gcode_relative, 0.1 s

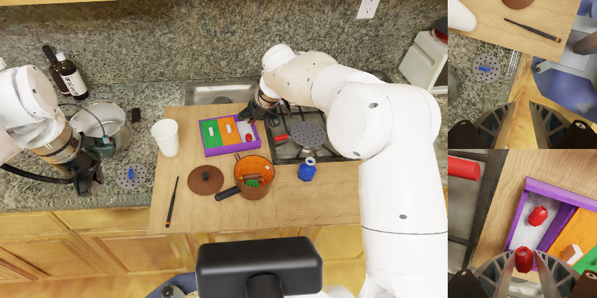R 642 -75 96, 36 17 -92, -45 89 -1, 23. L 341 313 209, 18 -3 -98, -94 -29 -16, 17. Camera -21 27 722, 65 -1 -76, -4 -100 -3

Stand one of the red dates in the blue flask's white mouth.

T1 G91 G1 X-5.5 Y-5.1 Z2.1 A1.7 B1.3 C-3.4 S12.2
T2 G91 G1 X0.0 Y0.0 Z0.0 A0.0 B0.0 C0.0 S17.5
